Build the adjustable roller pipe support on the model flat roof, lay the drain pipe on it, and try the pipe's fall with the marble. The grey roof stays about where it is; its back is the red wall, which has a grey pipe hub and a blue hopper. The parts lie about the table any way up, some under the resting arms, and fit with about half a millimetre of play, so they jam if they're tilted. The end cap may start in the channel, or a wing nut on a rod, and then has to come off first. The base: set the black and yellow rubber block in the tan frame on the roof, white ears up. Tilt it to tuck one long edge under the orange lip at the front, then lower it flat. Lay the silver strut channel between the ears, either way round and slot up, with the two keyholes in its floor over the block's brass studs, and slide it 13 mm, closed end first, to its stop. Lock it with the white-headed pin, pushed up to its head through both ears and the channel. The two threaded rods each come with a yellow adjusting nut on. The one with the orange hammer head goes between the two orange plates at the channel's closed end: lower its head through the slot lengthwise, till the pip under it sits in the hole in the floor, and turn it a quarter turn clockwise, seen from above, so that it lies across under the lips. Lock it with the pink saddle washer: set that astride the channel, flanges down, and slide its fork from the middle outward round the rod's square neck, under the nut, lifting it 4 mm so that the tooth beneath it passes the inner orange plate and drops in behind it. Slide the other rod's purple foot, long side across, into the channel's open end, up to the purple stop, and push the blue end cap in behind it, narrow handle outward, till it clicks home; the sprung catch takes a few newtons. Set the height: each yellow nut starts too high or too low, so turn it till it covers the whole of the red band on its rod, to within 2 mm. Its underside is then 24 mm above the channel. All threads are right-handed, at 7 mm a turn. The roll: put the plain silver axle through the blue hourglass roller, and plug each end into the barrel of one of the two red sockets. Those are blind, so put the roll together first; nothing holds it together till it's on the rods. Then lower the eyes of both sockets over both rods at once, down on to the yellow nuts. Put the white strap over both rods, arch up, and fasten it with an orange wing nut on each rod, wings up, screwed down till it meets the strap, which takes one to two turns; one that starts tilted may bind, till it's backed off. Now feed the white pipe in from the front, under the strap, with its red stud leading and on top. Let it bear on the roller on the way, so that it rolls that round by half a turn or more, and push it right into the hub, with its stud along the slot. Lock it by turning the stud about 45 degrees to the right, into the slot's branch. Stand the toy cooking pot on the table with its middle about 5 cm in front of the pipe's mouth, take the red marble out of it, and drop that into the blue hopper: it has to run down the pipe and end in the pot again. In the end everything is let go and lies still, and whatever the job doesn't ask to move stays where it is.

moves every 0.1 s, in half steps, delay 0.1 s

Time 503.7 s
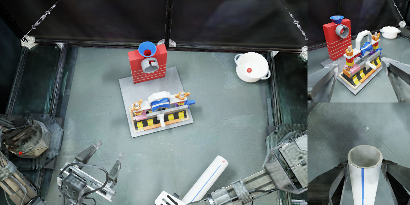C569 R524720247520598509421510561043 L470676285549508587587493451059

R489452545501458501490 L497498503
R489452542500458500490
R489450545500460500490
R489452545501460501490
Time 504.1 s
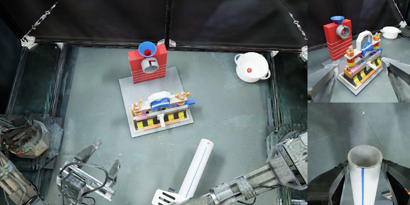C569 R523714253519597515408512537043 L470676285549508587587494452059

R489452545501458501490
R491452543503458500490
R489454545503458500490
R489450545503458500490
